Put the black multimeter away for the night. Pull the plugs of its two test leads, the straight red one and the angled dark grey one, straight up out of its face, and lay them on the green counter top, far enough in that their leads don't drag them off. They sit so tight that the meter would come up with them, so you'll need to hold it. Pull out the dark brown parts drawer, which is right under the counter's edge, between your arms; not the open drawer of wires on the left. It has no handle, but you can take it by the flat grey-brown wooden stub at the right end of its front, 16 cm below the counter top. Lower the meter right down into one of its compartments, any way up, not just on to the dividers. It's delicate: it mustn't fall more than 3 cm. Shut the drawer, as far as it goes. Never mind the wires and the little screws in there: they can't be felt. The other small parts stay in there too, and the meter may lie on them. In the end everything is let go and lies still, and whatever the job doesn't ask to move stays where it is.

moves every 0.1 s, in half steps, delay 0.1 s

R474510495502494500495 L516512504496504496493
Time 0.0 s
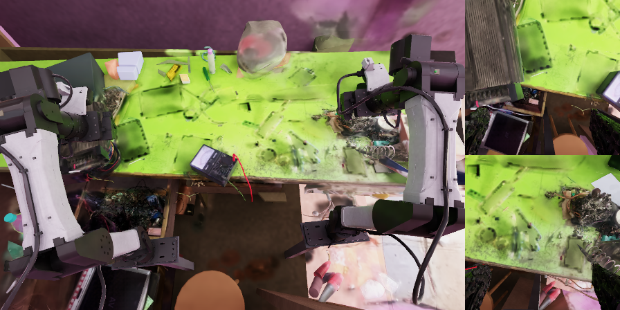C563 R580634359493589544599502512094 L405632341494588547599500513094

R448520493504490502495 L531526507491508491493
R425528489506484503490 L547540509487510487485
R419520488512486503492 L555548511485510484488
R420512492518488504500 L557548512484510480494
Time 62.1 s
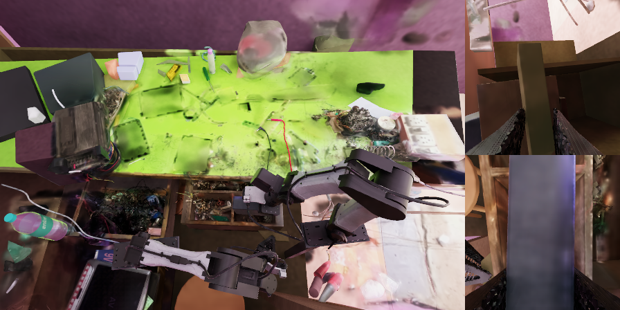C563 R520721315470595504509498600049 L532747290552531579483595474028

R497522494495494510490
R497524494495494510490
R495522493497494510490
R494522495497492510490
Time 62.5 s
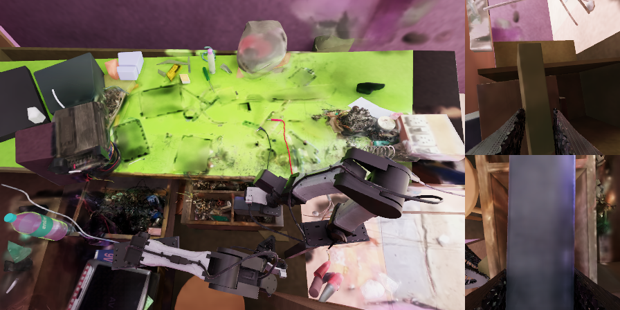C563 R520724315468595504510499600049 L532747290552531579483595474028

R496522496497492510490
R494522495497492510490
R494520495497492510490
R495520493497492512490
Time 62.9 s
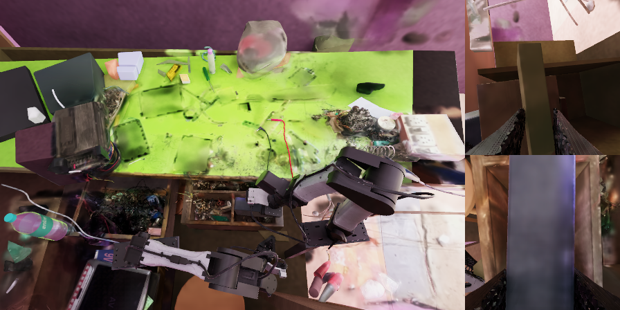C563 R521727315466594504510499600049 L532747290552531579483595474028

R494520495497492512490
R494520495497492512490
R492520495497492510490
R493520493497492510490
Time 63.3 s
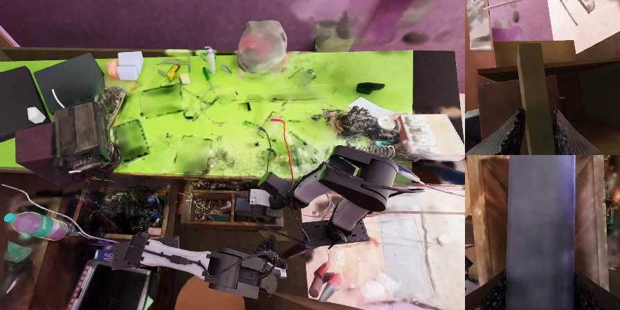C563 R522729315463593504510499600049 L532747290552531579483595474028

R493518493497492510490
R493518493497492508490
R490520495497492508490
R490520495497492508490
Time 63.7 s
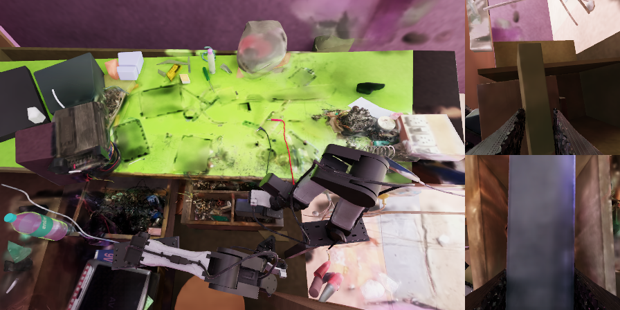C563 R522732315461592504510499600049 L532747290552531579483595474028

R493520493497492506490
R493520493497492506490
R493518493497492506490
R495520493497492506490
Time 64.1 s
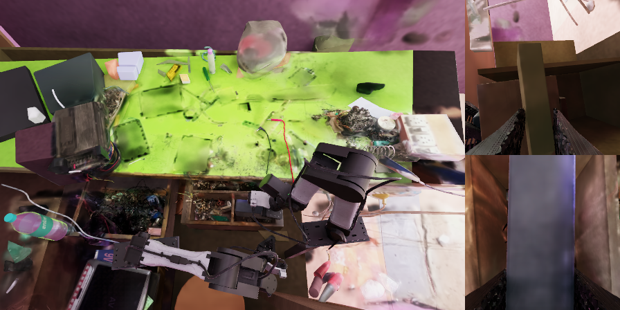C563 R522734315461592504510499600049 L532747290552531579483595474028

R495520493497492506490
R495520491497492506490
R500500500500500500490
R500500500500500500490
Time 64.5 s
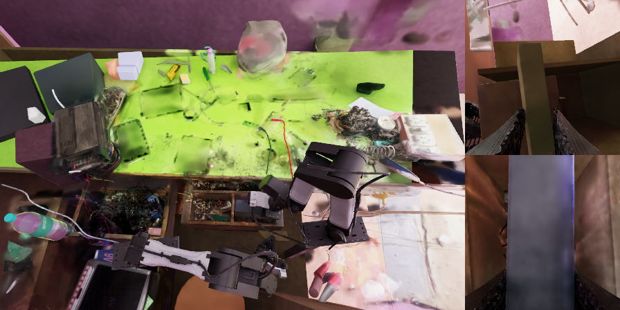C563 R521736316459591505509499600049 L532747290552531579483595474028

hold
hold
hold
R502500498498500500515
R502500498498500500515
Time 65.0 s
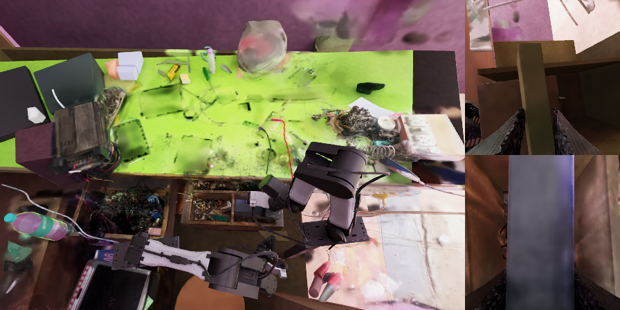C563 R521736316459591505510499600049 L532747290552531579483595474028

R502502498498500500514
R502502496
R504504496
R504504496
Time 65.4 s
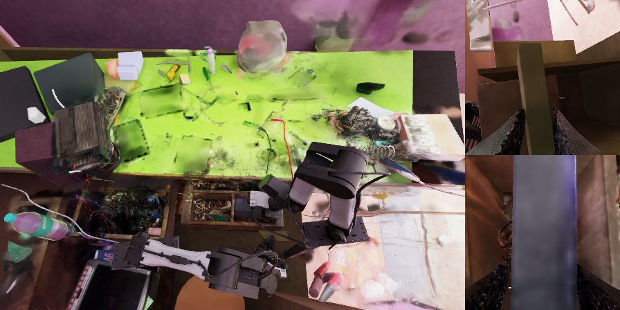C563 R521735316459591505510498600062 L532747290552531579483595474028

R507482495
R509460495
R515432491
R528426485495498493500
R541446476491498485500
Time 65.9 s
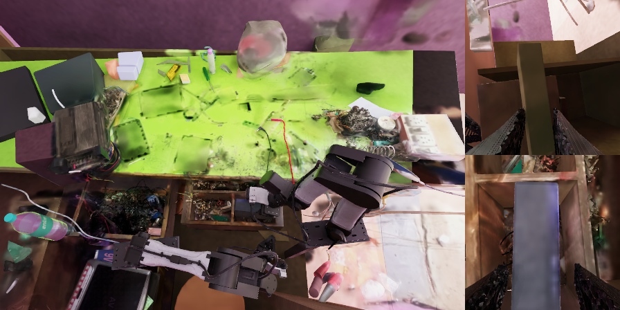C563 R518723318452587510511495599062 L532747290552531579483595474028

R551454469488498477505
R553450467487496471505
R549442471489496473500
R553436473491496469507 L501500512
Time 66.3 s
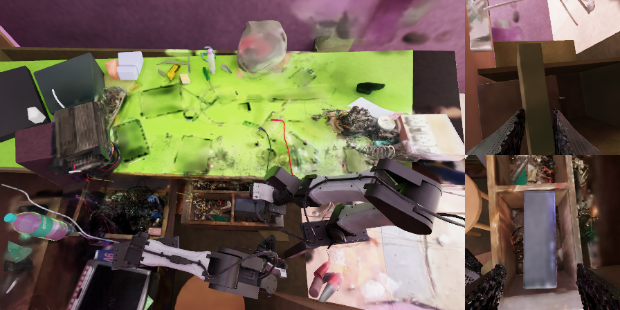C563 R521712316455589508511497599067 L532747290552531579483595474028

R565440470492496463507 L504500524
R571438469492496459500 L505500535
R573434469494496459507 L507498551
R573432469494496459507 L509498569
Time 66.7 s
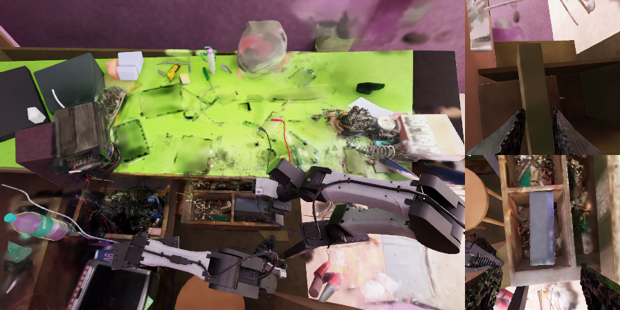C563 R525699315462592507512498599077 L532747291553530580483595475028

R574432467494494459500 L510498583
R563456472493494465500 L512498600
R551482477495494471500 L513498610
R542502480496494478500 L511498588
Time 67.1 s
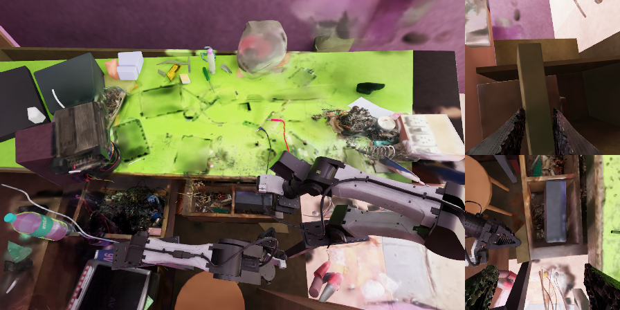C563 R530690313471596505512498599080 L533746301552530580483595475028

R532502485498494482500 L509500589
R521500490501494488500 L509502591
R517498494501494490500 L507502575
R512498497501494492500 L508502579
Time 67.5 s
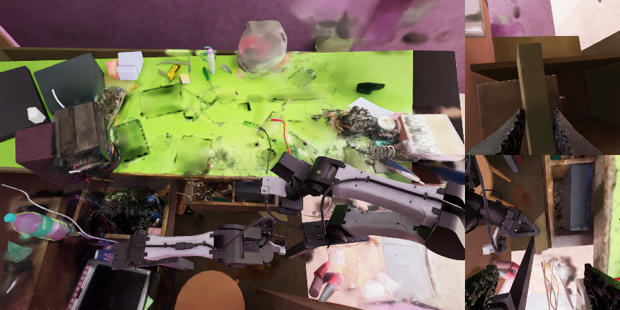C563 R533691311477597503511499599080 L533746312552530580483595475028

R506496499502496496500 L508502583
R502496500 L508502579
L509502575
L507504569
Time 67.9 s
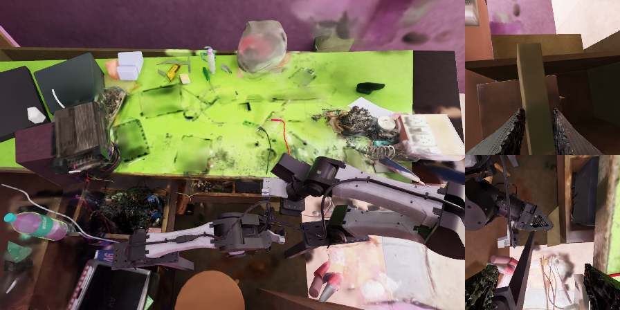C563 R534691311479598504509498600080 L534746321552530580483595475028

L506502563
L502498559498498500490
L497496554500494498490
L493494548500492498490
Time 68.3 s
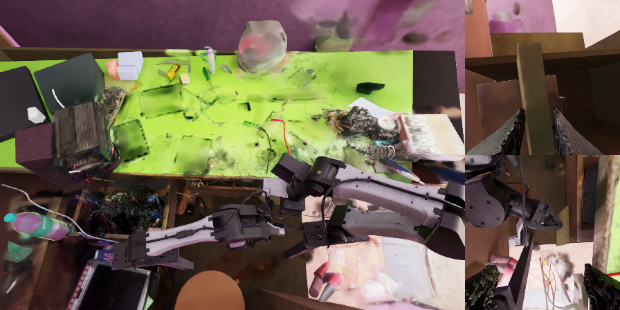C563 R534691311479598504509498600080 L534746327552530580483595475028

L494494542500492498490
L492492545502490496490
L489490549502488496490
L487488553502486496490
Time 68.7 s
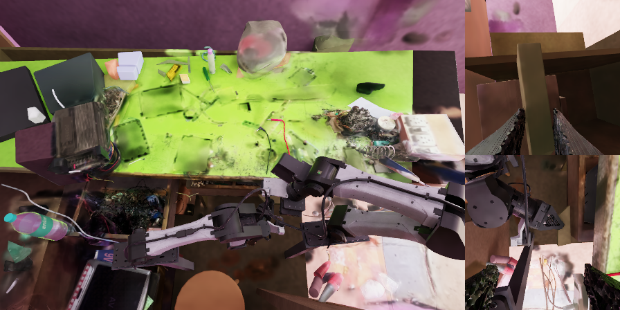C563 R534690311479598504509498600080 L534746327552530580483595475028

L487486555502484496490
L485486555505484494490
L485486553505484494490
L485486553503484494490
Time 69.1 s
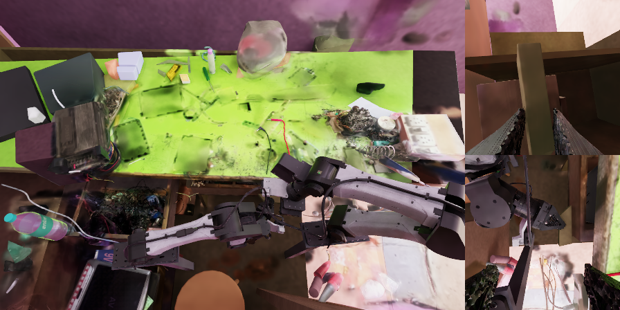C563 R534690311479598504509498600080 L534746328551530580483595475028

L485486549503484494490
L485486549503484494490
L485486549503484494490
L483486549503484494490
L486486545503484494490
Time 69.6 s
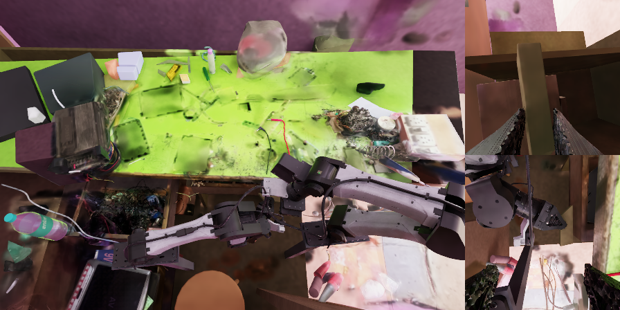C563 R534690311479598504509498600080 L534746329551530580483595475028

L484486539503486494490
L484486539503486494490
L494494522500492498490
L502502504498500500490
L500502504498500500540
L499502506498500500540
L501498506498498496535
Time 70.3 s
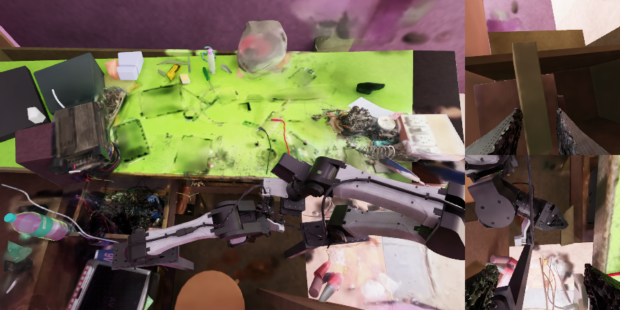C563 R534690311479598504509498600080 L532751330548536580472593475066

L518472504498498478500
L520468504497498474500
L520468504497496472500
L520468504497498474500
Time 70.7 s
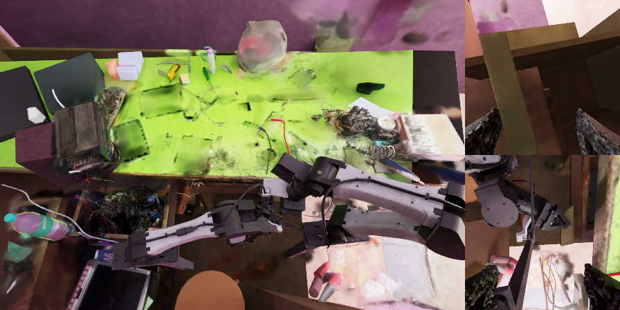C563 R534690311479598504509498600080 L531751330548536580470592476069

L520470504497498474500
L511470487498498476500
L503470468500500478500
L496468443502502480500
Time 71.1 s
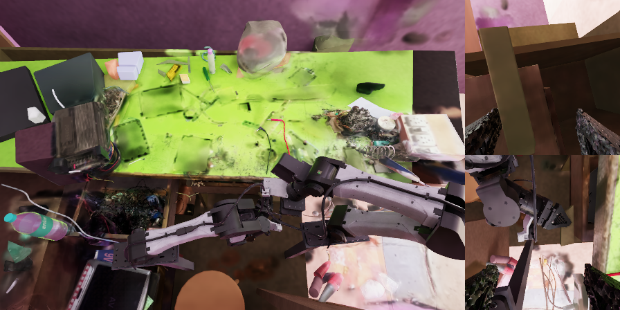C563 R534690311479598504509498600080 L530751330547536580475593473069

L491468433504500484500
L493466431504500484500
L501466450504500484500
L504462464504498484500
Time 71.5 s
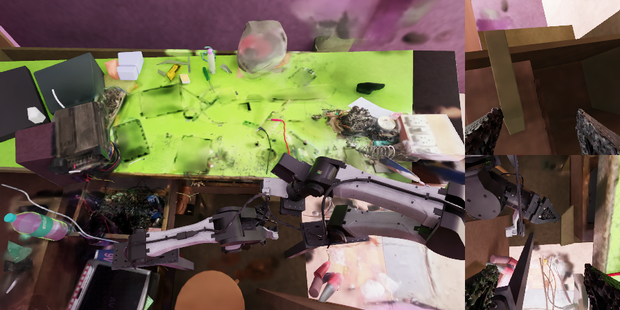C563 R534690311479598504509498600080 L526752320549537579473592473070

L509456473506496480500
L507454473506496480500
L511454471506498480500
L515452471506498480500
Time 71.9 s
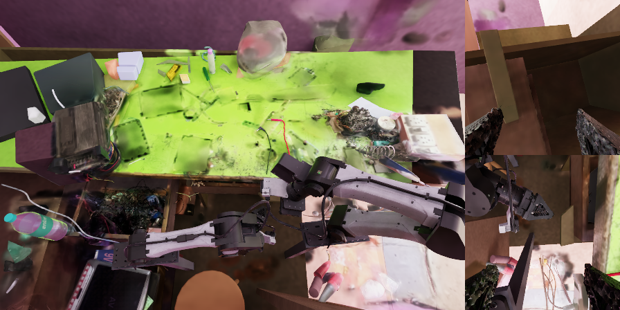C563 R534690311479598504509498600080 L523753317548538579472592473070

L516450475504496478500
L516448477504496478500
L516448477504496478500
L520448480506498478500
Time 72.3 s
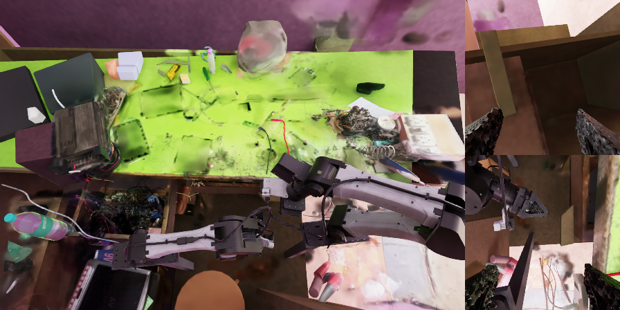C563 R534690311479598504509498600080 L522753315547538579472592472070

L526446484506498478500
L527446489506498478500
L527446493504498478500
L527448493504498478500
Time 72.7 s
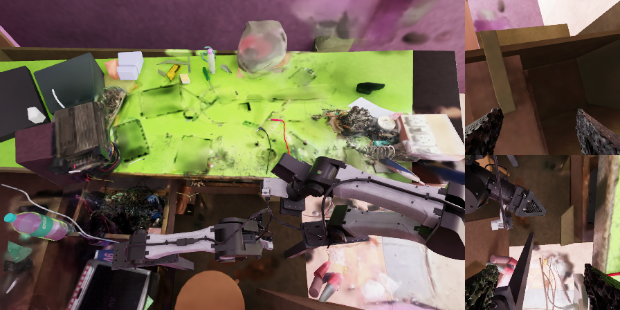C563 R534690311479598504509498600080 L521753314547538580472592473070

L529448491504498478500
L531448493504498478500
L528454497504498478500
L518468500502498484500
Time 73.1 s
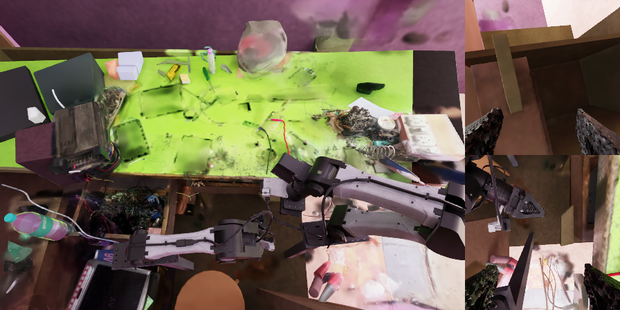C563 R534690311479598504509498600080 L524748313549534580478594474070

L506486503501500492500
hold
hold
hold
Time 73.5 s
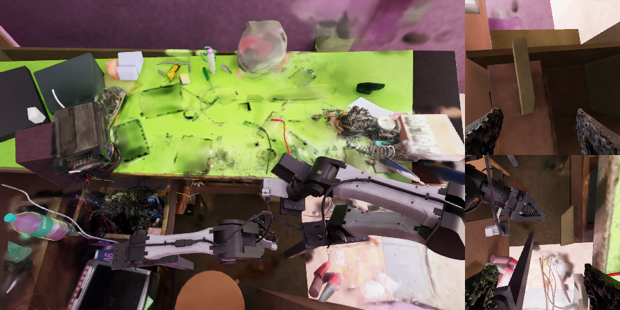C563 R534690311479598504509498600080 L525746313550531581482595475070

L498504500
L498504500
L500504500
L500504498
L502504498
L502504498
L500504500
L502504498
L502504498
L502504498
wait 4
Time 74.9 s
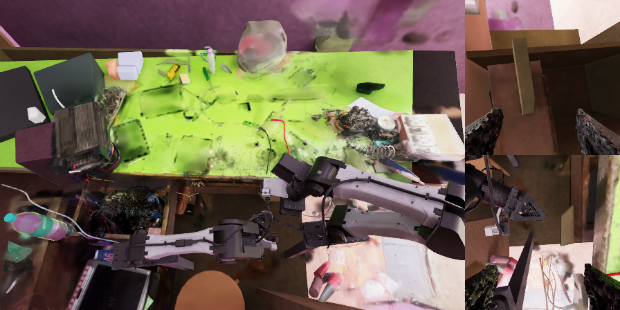C563 R534690311479598504509498600080 L525746313550531581482595475070

hold
hold
hold
hold
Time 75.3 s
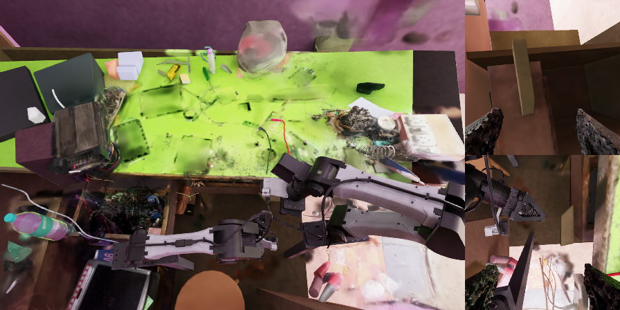C563 R534690311479598504509498600080 L525746313550531581482595475070

hold
hold
hold
L498502500
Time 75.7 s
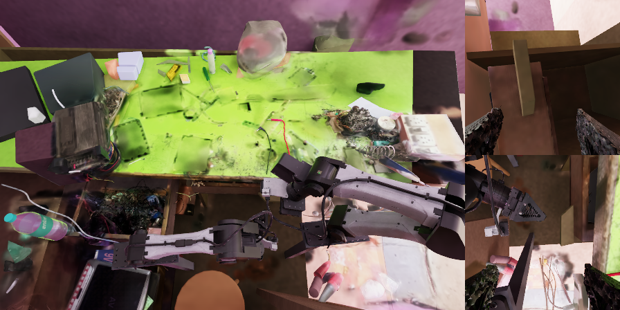C563 R534690311479598504509498600080 L525746313550531581482595475070

hold
hold
hold
hold
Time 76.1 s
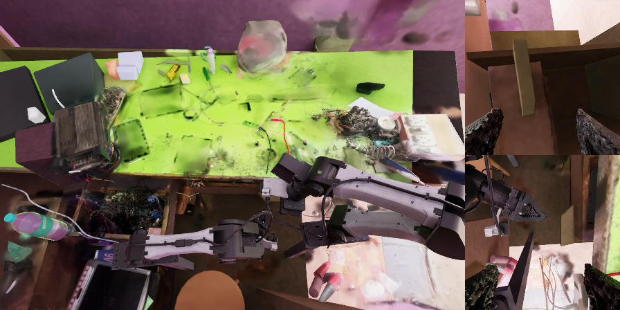C563 R534690311479598504509498600080 L525746313550531581482595475070

done
